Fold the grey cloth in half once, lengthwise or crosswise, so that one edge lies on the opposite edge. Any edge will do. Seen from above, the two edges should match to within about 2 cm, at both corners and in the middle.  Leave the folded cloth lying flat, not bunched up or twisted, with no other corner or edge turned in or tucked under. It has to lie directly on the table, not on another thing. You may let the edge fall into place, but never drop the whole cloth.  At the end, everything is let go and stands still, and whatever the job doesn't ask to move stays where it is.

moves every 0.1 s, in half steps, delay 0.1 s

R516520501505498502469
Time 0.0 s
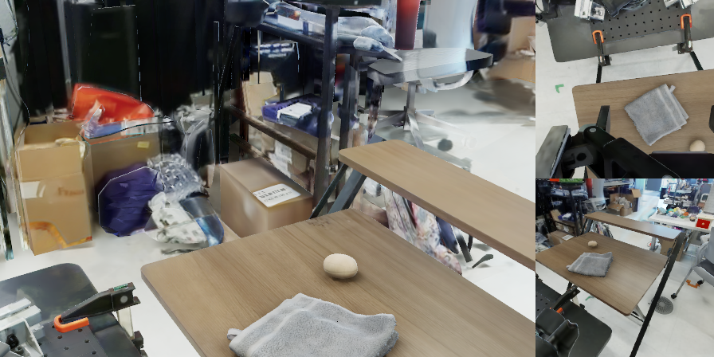C523 R485526412488599490461505592089e391450358

R533542504512494505469
R552564506517492507472
R563578507521490512483
R566582508521490512493
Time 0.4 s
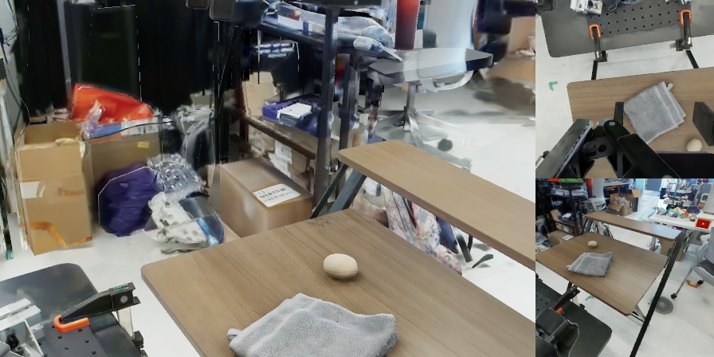C523 R490532412486599495459499591058e395450359

R570582510521488512500
R568580511523488511500
R569578513523488511500
R571574512523490511500
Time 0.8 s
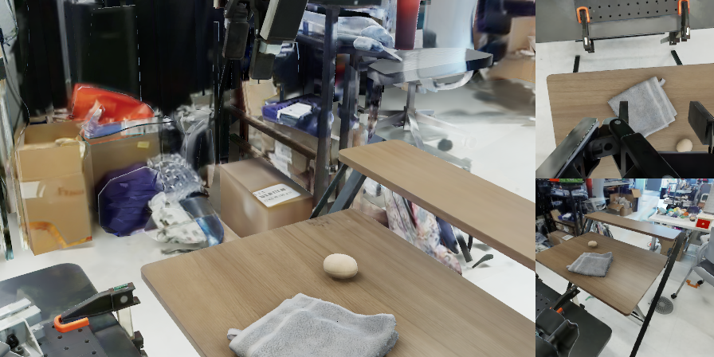C523 R498545412480598503454488588058e405450363

R575572512523490511500
R578572513523490511500
R579572515523488511500
R580576514522488509500
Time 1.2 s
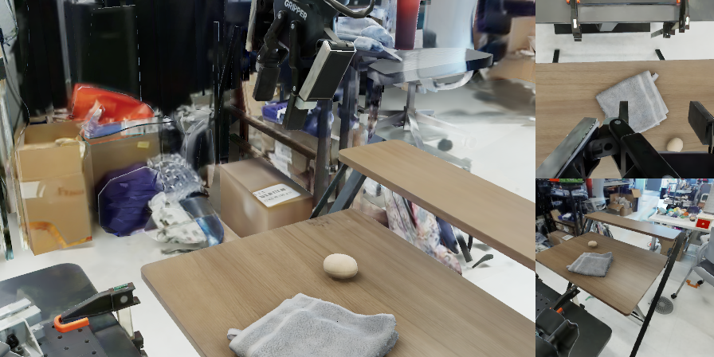C523 R506556413474596512451476584058e416452367

R581576516522488509500
R581578516522488509500
R581578516522488509500
R580578514524488508500
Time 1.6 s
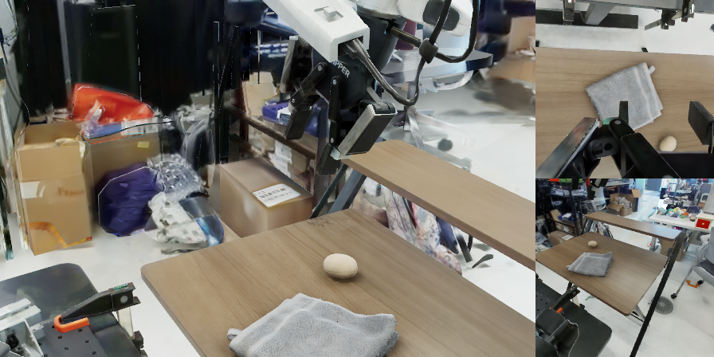C523 R514568414468593520448466578058e429457372

R580578514524490508500
R579580515525490510500
R577580516523488511500
R573580518523488511500
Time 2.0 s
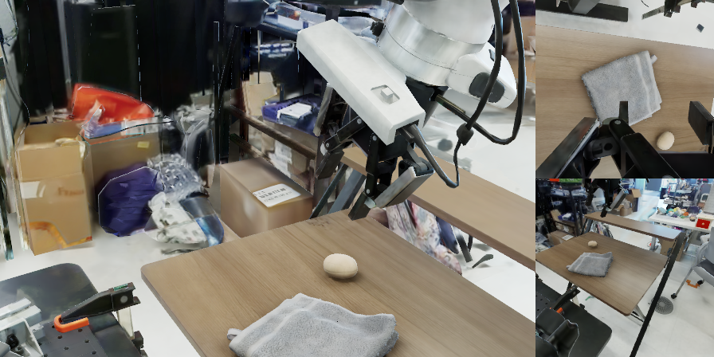C523 R523581415464589528447456572058e443465375

R570580519524488513500
R569578522526488512500
R566578521526486512500
R564580522527486514500
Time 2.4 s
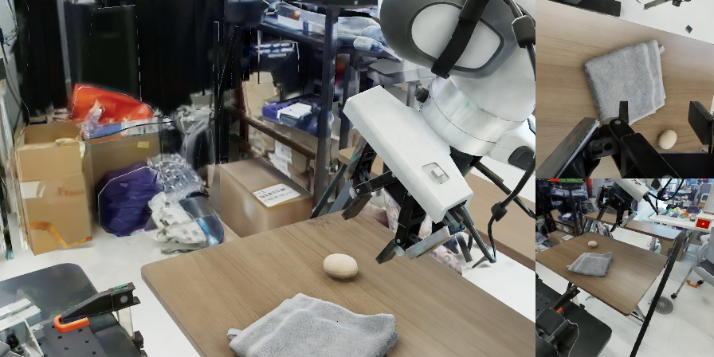C523 R530594416458584534445447565058e456476377

R562580523527488514500
R559582525529488513500
R552578524526490512500
R546568522524490508500
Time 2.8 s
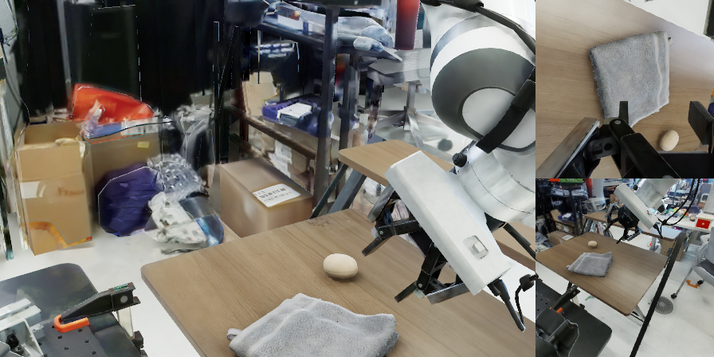C523 R536607418451578539446438556058e467490376

R539556521521492507500
R534534519518494505500
R527524518515496504500
R521516516512496503500
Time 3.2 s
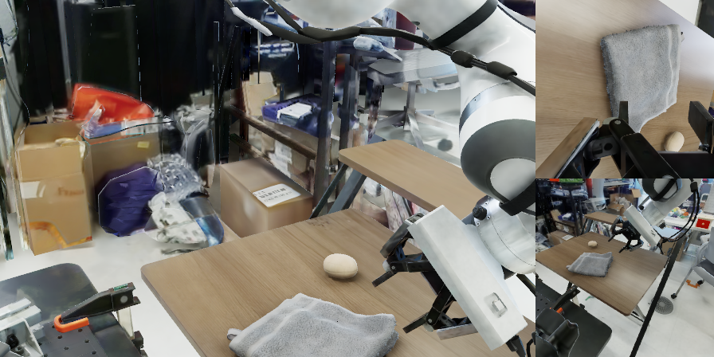C523 R539616419448574542446433551058e473502375

R517512516511496504500
R514510515511498504500
R512510514511498504500
R510510511511498504500
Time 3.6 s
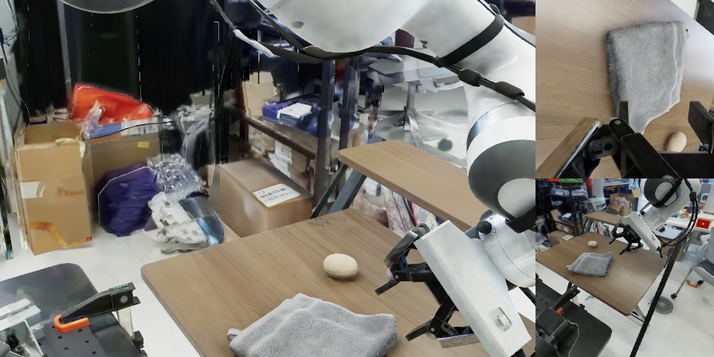C523 R540619420447573543446432550058e474506375

R510510511510498502500
R512508510510498502500
R511502508510500502500
R511496508510500502500
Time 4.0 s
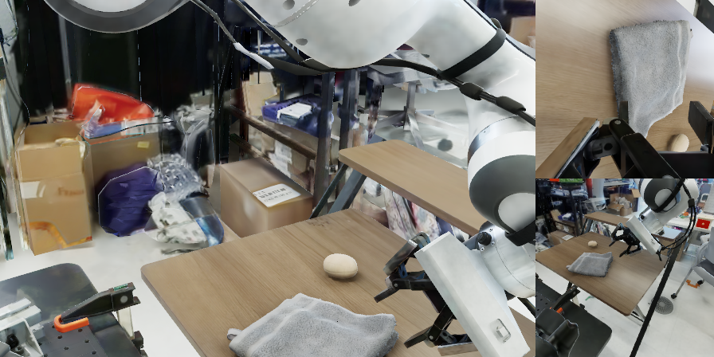C523 R540622421446573543446431548058e475509375

R510492506508500503500
R510488506507500501500
R511488508507500501500
R508490507507500501500
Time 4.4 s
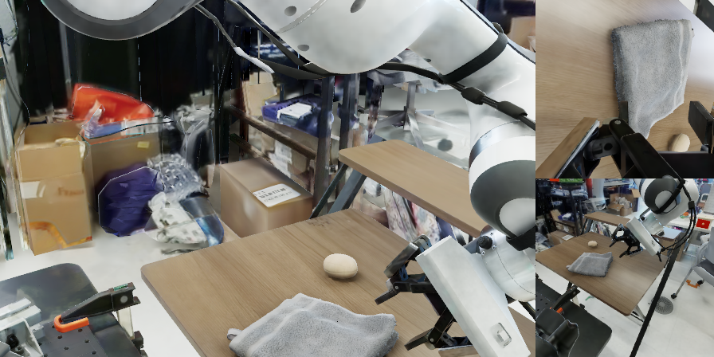C523 R540622421446572543446431548058e476510375

R507492505507500501500
R505496502
hold
hold
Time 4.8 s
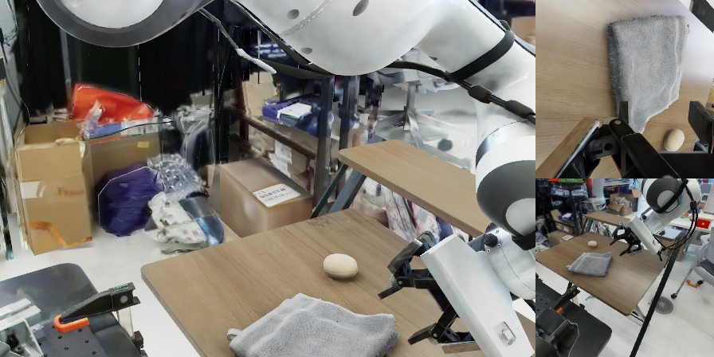C523 R541620421446571546446429546058e476511374

hold
hold
hold
hold
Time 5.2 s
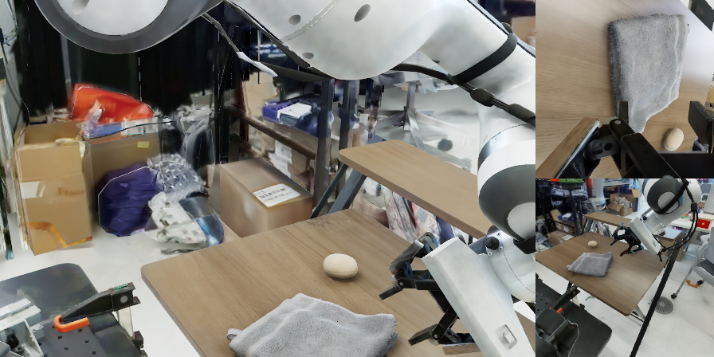C523 R541621422446570546446429545058e476512374

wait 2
R490526512
R483552524498498501500
R480560528
R480574532
R487576533
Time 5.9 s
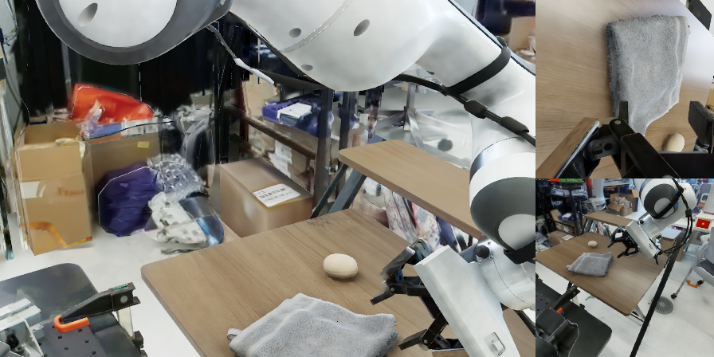C523 R538626424444569546447428545058e477514375

R493570530
R497558526499498494500
R499546521499500494500
R500538518499500494500
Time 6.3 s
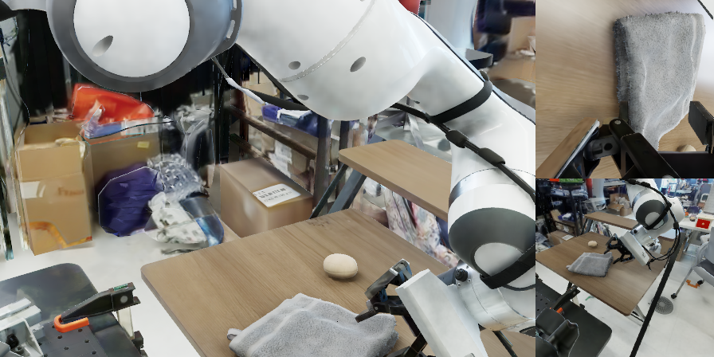C523 R535635428443569545447427544058e477518377

R499532516497500495500
R500528513497500495500
R500526513497502495500
R499526512497502495500
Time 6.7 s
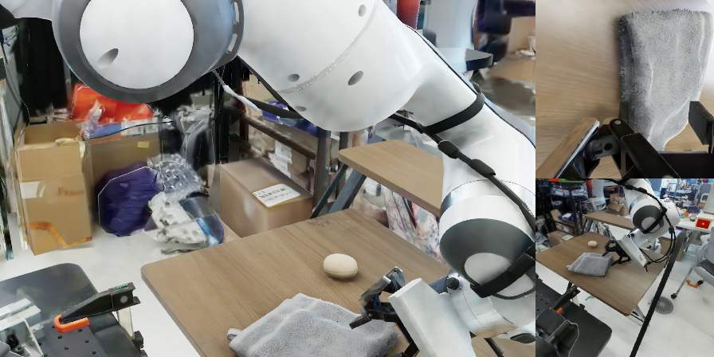C523 R534638430443569545447428544058e477520378

R499526512497502495500
R498524510
R499520507
R499516507
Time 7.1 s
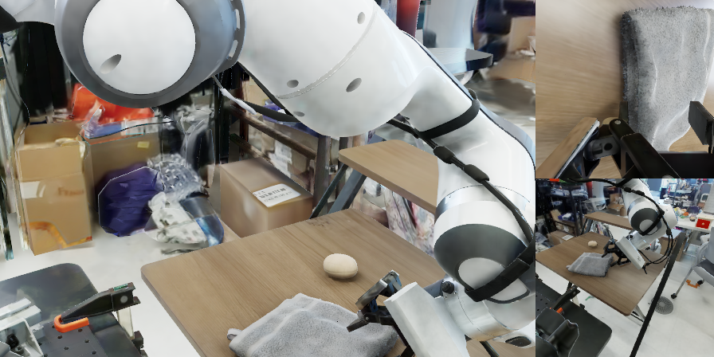C523 R533640431443569545447428544058e477521378

R500514504497500495460
R502512504497500495460
R502512504497502495460
R502512504497502495460
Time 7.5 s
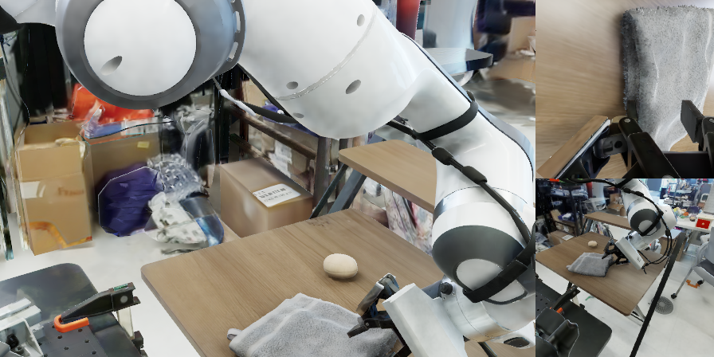C523 R533640431444570545446428544035e477521379

R499510503498500496466
R496506500499500498476
R496502500500500500486
R496500497500500500490
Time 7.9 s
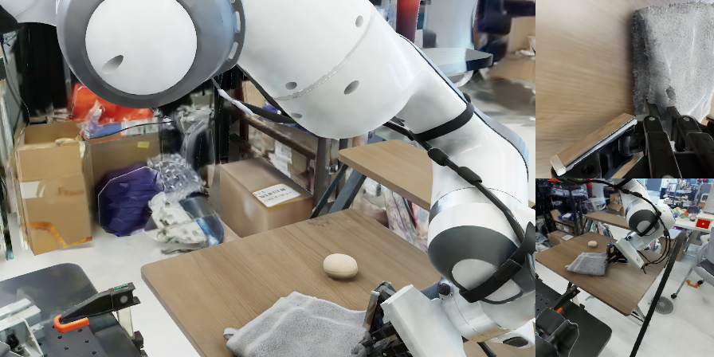C523 R533641432445570545446429545011e477521379

R496500497500500500490
R498500496500500500490
R498498496
R498498496
R498498496
R498498496
R498498496
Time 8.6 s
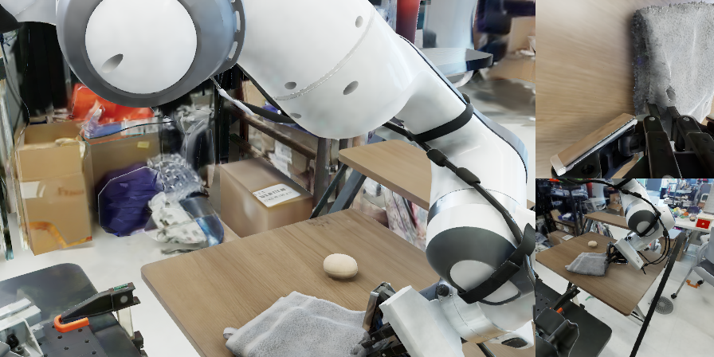C523 R533641432445570545446429545011e477521379

hold
hold
hold
hold
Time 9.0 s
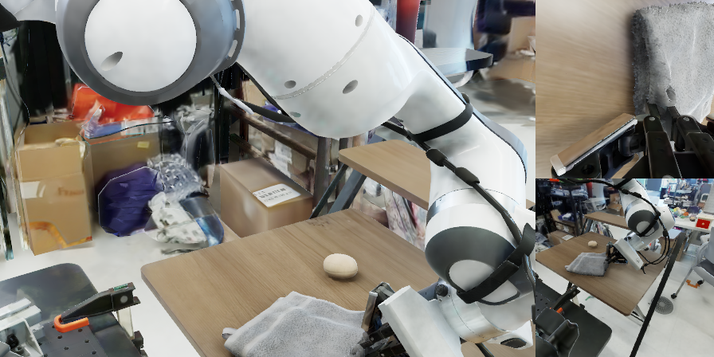C523 R533641432445570545446429545011e477519380

hold
R499482498489504487490
R495464498479506475490
R489448501470508466490
R478432504464508462490
R468424507459508462490
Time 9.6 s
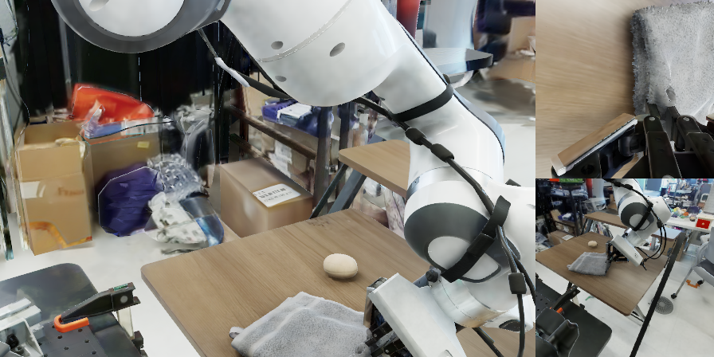C523 R535639431458582539437443553011e472508383

R461424506457512463490
R459430502457512463490
R460436500457512463490
R461440501457512463490
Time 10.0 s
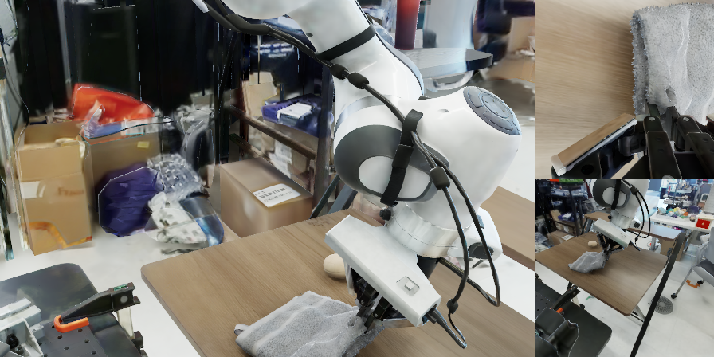C523 R532630433478595524431468565011e461490392

R464444504457512463490
R467448510457512463490
R468452516458512465490
R469460524458512465490
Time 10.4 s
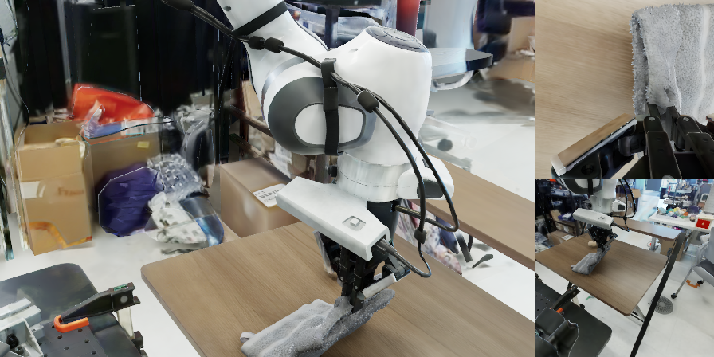C523 R528623433496600503431495572011e448480401

R471468527459512462490
R472476534459512462490
R472482538459512462490
R475488544457512461490
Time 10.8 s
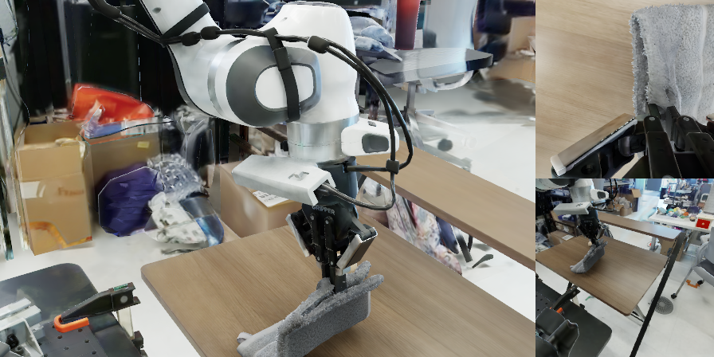C523 R523619436511598485435518574011e436477410

R481494547456512459490
R482504549452512461490
R485510552450512462490
R491518560449510460490
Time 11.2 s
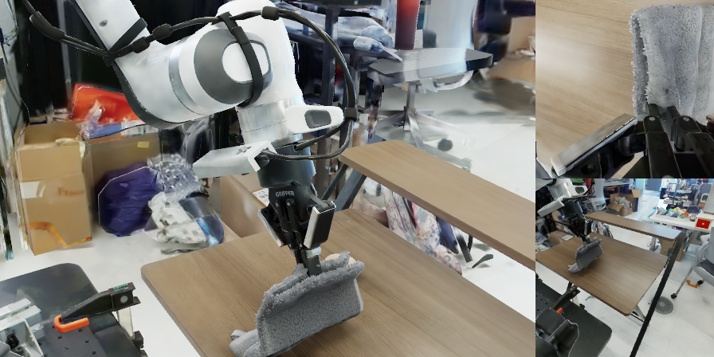C523 R514617442526590464445544571011e420482423

R499522565448510458490
R498528572450506458490
R494532579451502459490
R493536581460500464490
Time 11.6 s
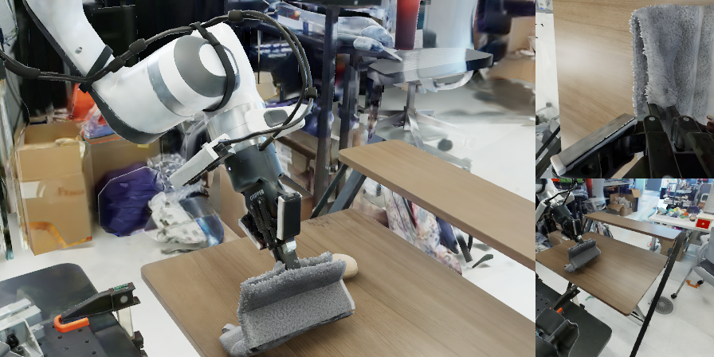C523 R508621449535576445456565561011e409495434

R492536580467500469490
R503526561477500476490
R505530551482500482490
R503534543487500486490
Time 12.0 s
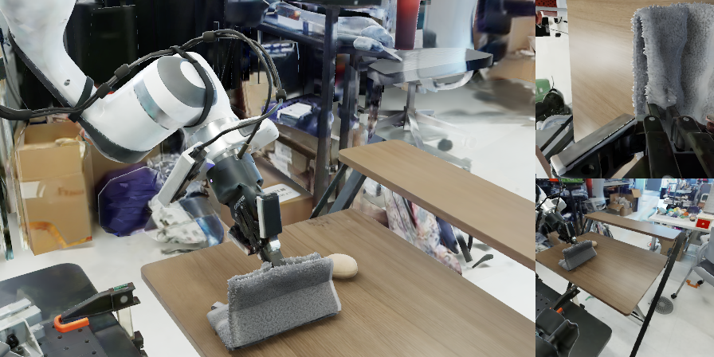C523 R506625456542566437461575553010e404506440

R502530537490500489490
R499534534491500491490
R497536530494502492490
R496536529495502494490
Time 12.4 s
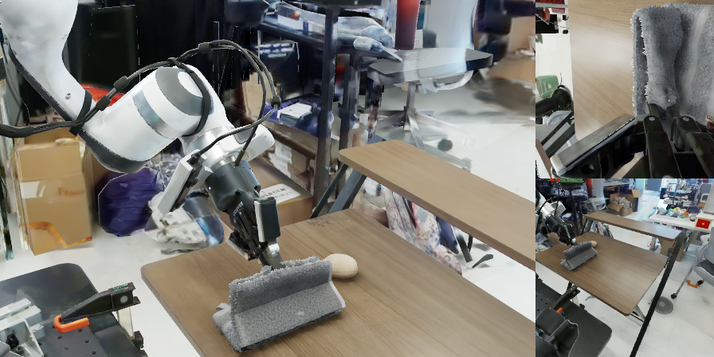C523 R506628459544562435463578550010e404512441

R496534529497502495490
R496538529497502495490
R495542527
R495548527
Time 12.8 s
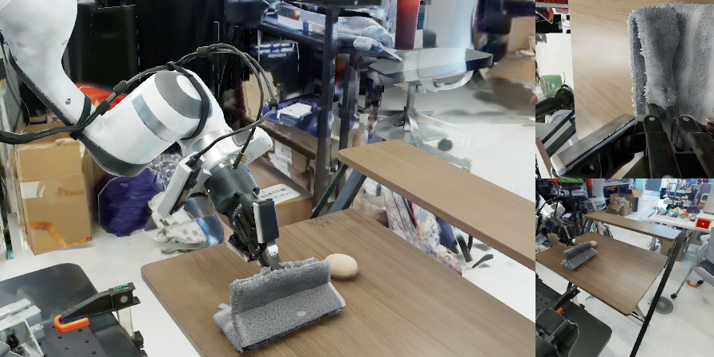C523 R505629459545561435464579549010e403514442

R495552527
R495550527
R496548524
R496544524
